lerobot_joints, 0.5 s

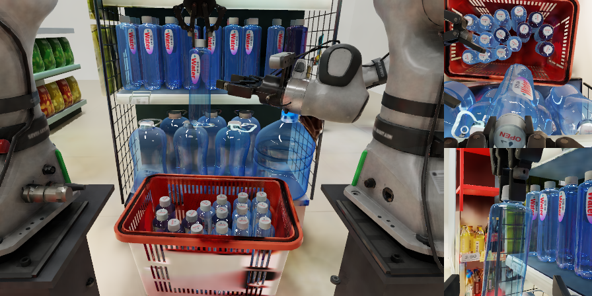R joints 100 -79 -119 -159 102 149 145, 345 -27 609, 46 88 10, 88 -47 2, 89. L joints -7 -12 -30 -134 -7 123 147, 377 36 703, -1 0 -100, 1 100 0, 32. Camera -424 -1 735, 92 -3 -39, -3 -100 1
{"right_j1.pos": 99.7, "right_j2.pos": -79.3, "right_j3.pos": -118.9, "right_j4.pos": -159.1, "right_j5.pos": 102.4, "right_j6.pos": 148.9, "right_j7.pos": 144.6, "right_grip.pos": 100, "left_j1.pos": -7.1, "left_j2.pos": -11.6, "left_j3.pos": -29.9, "left_j4.pos": -133.6, "left_j5.pos": -6.8, "left_j6.pos": 122.9, "left_j7.pos": 147.0, "left_grip.pos": 35}

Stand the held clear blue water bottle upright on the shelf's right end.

{"right_j1.pos": 98.8, "right_j2.pos": -80.6, "right_j3.pos": -119.7, "right_j4.pos": -159.2, "right_j5.pos": 102.0, "right_j6.pos": 149.9, "right_j7.pos": 144.7, "right_grip.pos": 100, "left_j1.pos": -7.1, "left_j2.pos": -11.9, "left_j3.pos": -29.9, "left_j4.pos": -133.9, "left_j5.pos": -6.8, "left_j6.pos": 122.9, "left_j7.pos": 147.0, "left_grip.pos": 0}
